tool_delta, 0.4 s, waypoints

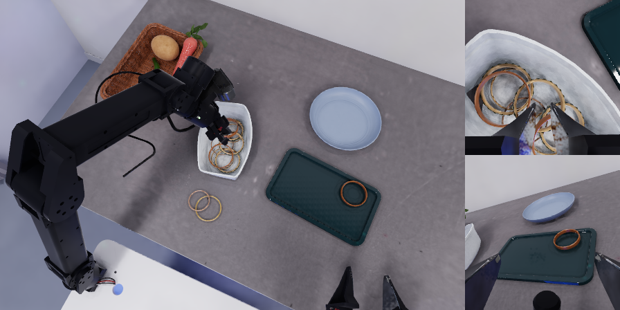R 262 646 -5, 13 18 97, 93 32 -18, 88. L -19 690 338, 53 85 3, 46 -26 -85, 14. Camera 784, 0 93 36, 100 0 0

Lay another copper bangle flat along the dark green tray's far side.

L491493491498502501501
